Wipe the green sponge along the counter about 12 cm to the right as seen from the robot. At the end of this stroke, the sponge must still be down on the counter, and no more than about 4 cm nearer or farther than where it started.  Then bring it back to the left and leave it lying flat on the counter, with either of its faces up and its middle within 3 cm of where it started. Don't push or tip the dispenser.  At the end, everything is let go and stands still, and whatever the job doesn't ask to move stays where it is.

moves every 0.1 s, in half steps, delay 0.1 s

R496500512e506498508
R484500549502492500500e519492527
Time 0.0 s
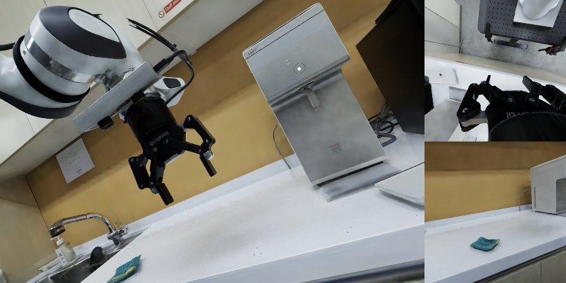C497 R484515341510599488403512521085e420414250

R463502605504486502500e540484561
R431506670506476504500e557476602
R391518724506470506500e567476650
R414520681502480504500e552482632
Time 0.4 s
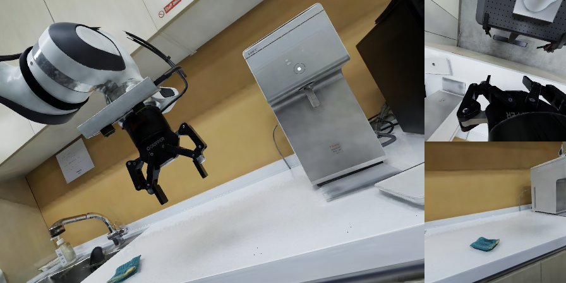C497 R477515354510599493401511513085e423413255

R380536698500478506500e543490661
R341554715502474508500e528504683
R371542670502480508500e517508646
R326558680502476508500e501522664
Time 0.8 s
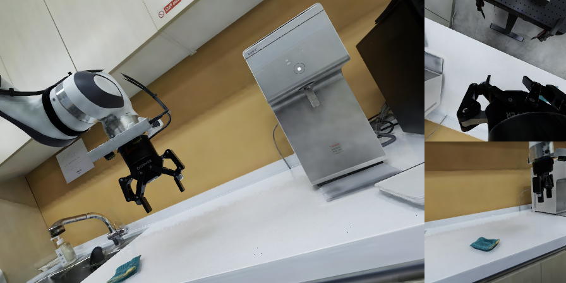C497 R457520381509600496400508498085e429411274

R292574675502474510500e484536671
R336558635504482510500e484532631
R308570626502480510500e468544635
R309574608502482510500e456550625
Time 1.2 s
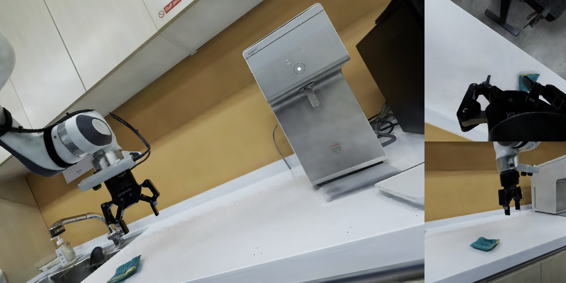C497 R429530402505600499401505484085e428414294

R315570594502482510500e450552614
R354558573500488508500e457546589
R418536551500496504500e472532559
R471514535
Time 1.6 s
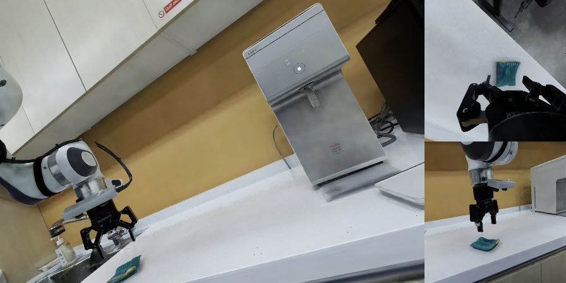C497 R402540413500600499404500474085e422420308

R501498526
R507492518
R502492512
R498494508
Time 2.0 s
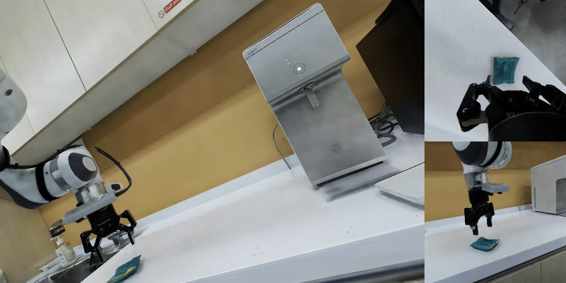C497 R401541415500600500404500474085e421422311

R498496506
R498498504
hold
hold
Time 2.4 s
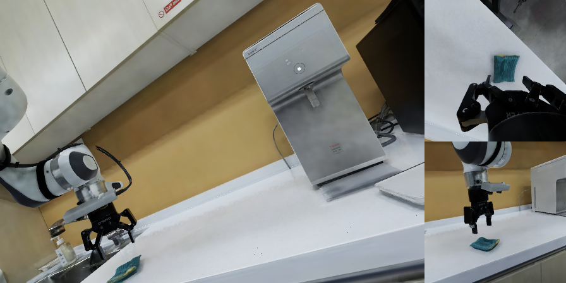C497 R401540417500600500403500475085e421422311

hold
hold
hold
hold
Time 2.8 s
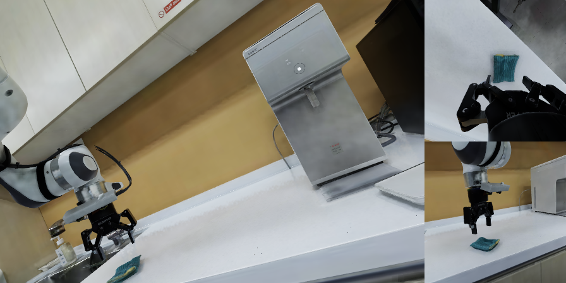C497 R400541417500600500403500475085e420422311

hold
R500516494
R498532488500502500500
R498548488
R498558492
R498552496
R500546498
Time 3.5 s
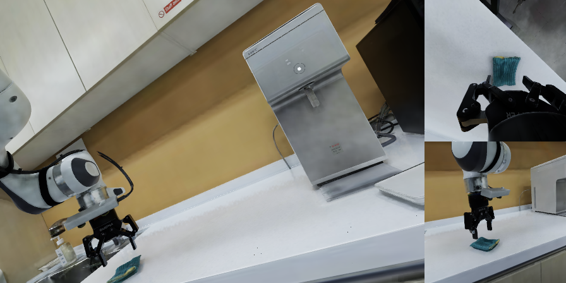C497 R400546416500600498403500476085e420423314

R500536498
R500530498
R500526496
R500518496
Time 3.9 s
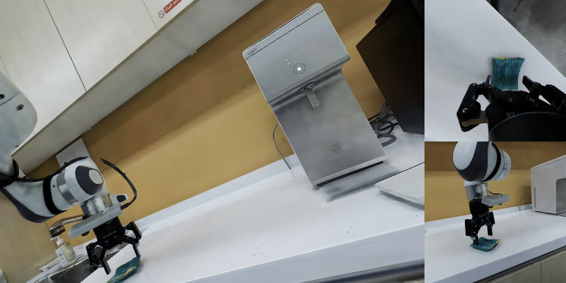C497 R400552416500600498403500476085e419425316

R500518496
R500518496
R500520496
R500520496
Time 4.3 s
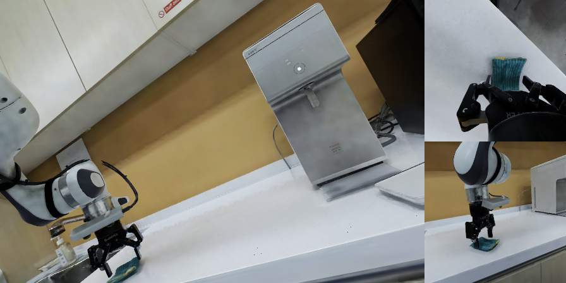C497 R400554416500600498403500476085e419426317

R500516496
R500510496
R500506494
R500504496
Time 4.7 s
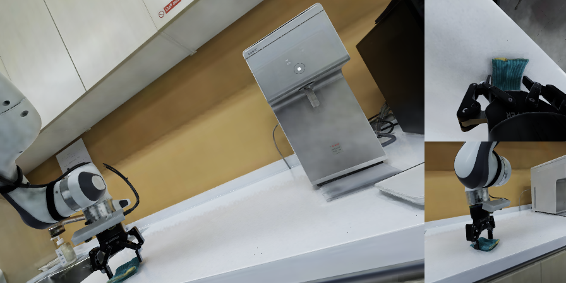C497 R400556416500600498403500476085e419427318

R500502494
R500500494
R502496494
R500494494
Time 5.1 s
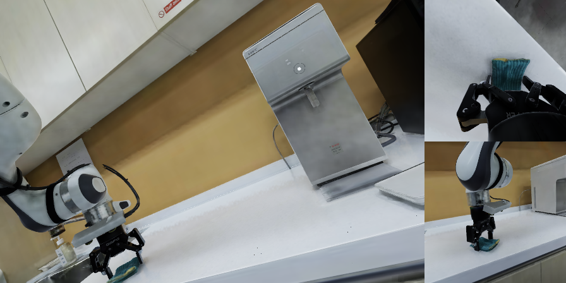C497 R400557416500600500403500476085e419427318

R500492496
R500492496
R500494498
hold
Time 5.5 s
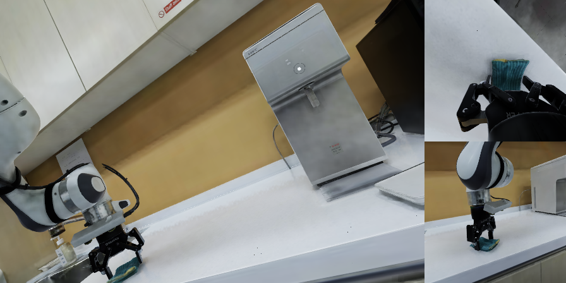C497 R400556415500600500403500476085e419426318

hold
hold
hold
R500502500498500500460
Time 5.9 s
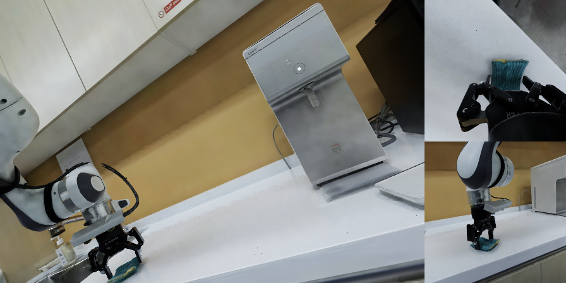C497 R400556415500600501403500476085e419426317

R500504500498500500460
R500504500498500500460
R500506500498500500460
R500506500498500500460
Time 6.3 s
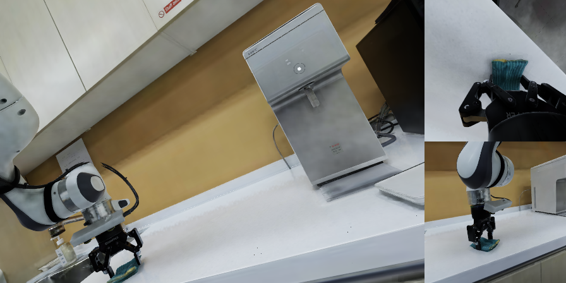C497 R400556415500600501403500476073e419426317

R500506500498500500460
R508506496
R516506493
R538506485
R557506476
R583506467
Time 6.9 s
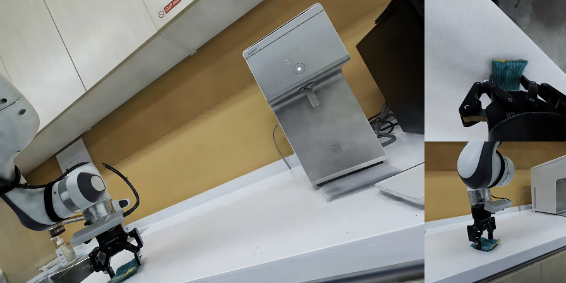C497 R401556415499600500403500477073e420425317

R603506459
R589508463
R589508459
R589508457
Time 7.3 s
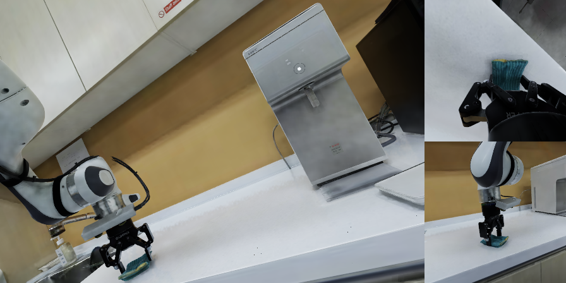C497 R412555411500600499402500478073e423423314

R569508464
R571508464
R569508466
R561508470
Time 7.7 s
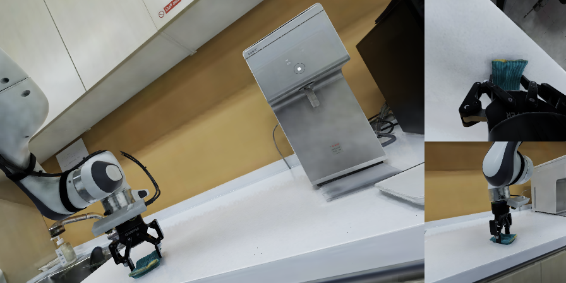C497 R421556407500600499402500478073e425421311

R555508474
R541508481
R530508485
R510508494
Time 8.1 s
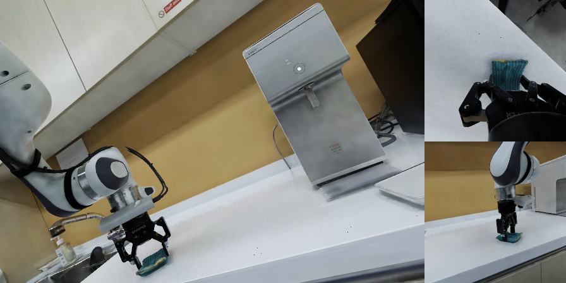C497 R427556405500600499402499478073e427420310

R494506502
R468506513
R443506526
R417506537
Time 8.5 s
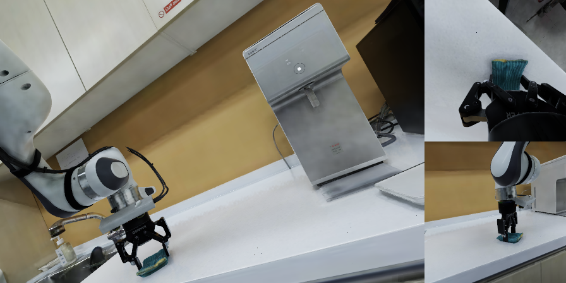C497 R426556405500600499402499478073e426421310

R401506545
R417510545
R424508549
R428508550
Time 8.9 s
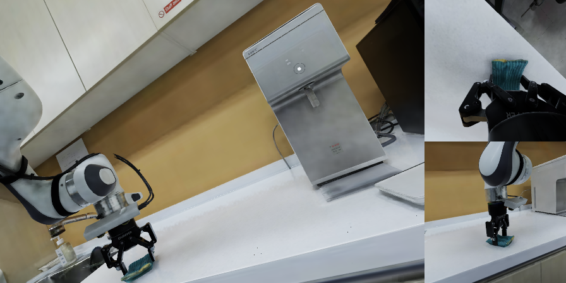C497 R413555408499600501403499476073e423422311

R447510542
R449508540
R451508538
R459508533
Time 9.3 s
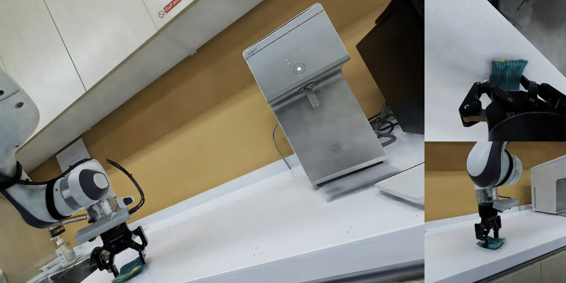C497 R405555412498600501403499477073e421424314

R465506529
R477508525
R487506520
R493504516498500496514
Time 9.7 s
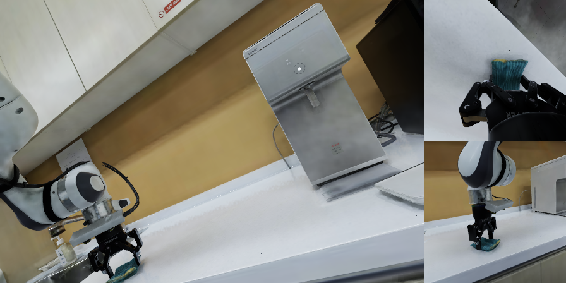C497 R400555414498600501403498477073e419425316

R496502514498500496512
R498500514498498496512
R498496514498498496507
R500490512
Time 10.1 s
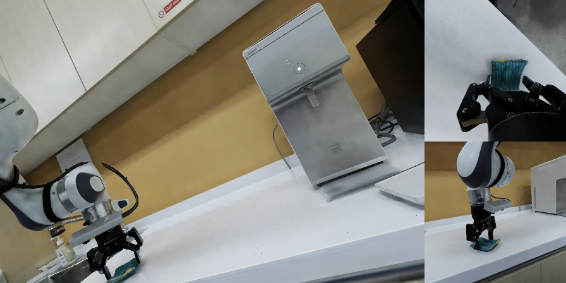C497 R399556415498600501403498477085e419425317

R500486512
R500472510
R502460510
R502438508
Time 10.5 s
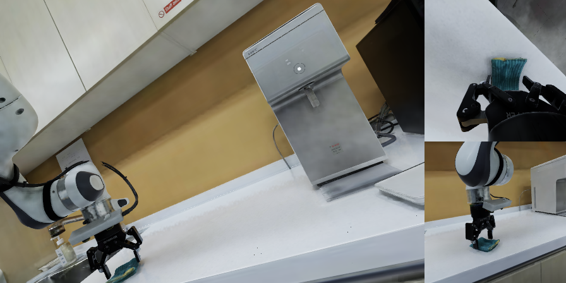C497 R399554416498600500403498477085e419425316

R502420506
R504402504
R504392502
R506398502
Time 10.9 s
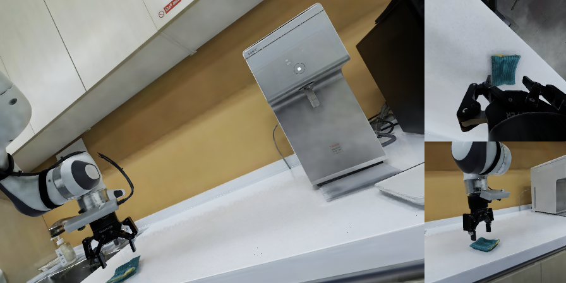C497 R398545416498600500403498477085e420423313

R506408500
R508438500
R508466502
R508486502
